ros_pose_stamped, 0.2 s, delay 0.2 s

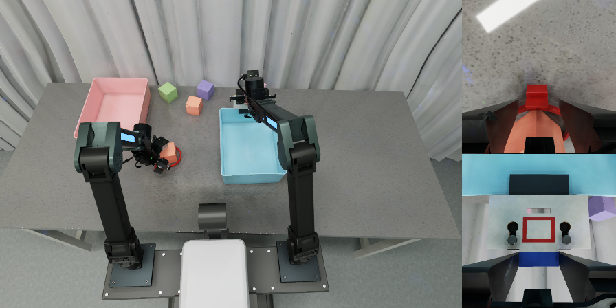R 604 -139 194, 82 2 -57, -2 100 0, 50. L 368 246 32, 14 -8 -99, 53 85 1, 51. Camera -120 -28 993, 49 -3 -87, -3 -100 1
right_pose: {position: {x: 0.6044, y: -0.1386, z: 0.1940}, orientation: {x: -0.009, y: 0.887, z: 0.006, w: 0.462}}
right_gripper: {position: 0.0495}
left_pose: {position: {x: 0.3679, y: 0.2463, z: 0.0318}, orientation: {x: 0.274, y: 0.958, z: -0.018, w: 0.077}}
left_gripper: {position: 0.0513}

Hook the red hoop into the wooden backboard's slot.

right_pose: {position: {x: 0.6033, y: -0.1368, z: 0.1931}, orientation: {x: -0.010, y: 0.887, z: 0.007, w: 0.461}}
right_gripper: {position: 0.0076}
left_pose: {position: {x: 0.3683, y: 0.2456, z: 0.0224}, orientation: {x: 0.275, y: 0.958, z: -0.018, w: 0.076}}
left_gripper: {position: 0.0502}
